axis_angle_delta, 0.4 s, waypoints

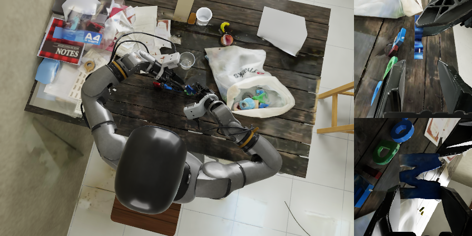R 290 -43 115, 57 50 -65, 41 51 76, 42. L 287 16 117, -15 -87 -48, -85 -14 51, 33. Camera 60 -26 800, 15 4 -99, 26 -97 0

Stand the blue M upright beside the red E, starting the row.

right position: 0.0 0.2 0.3; rotation: 0.69 -0.51 0.51 0.8; gripper: 0.0
left position: 0.0 -1.0 -0.5; rotation: -0.90 0.21 0.38 1.3; gripper: 3.3
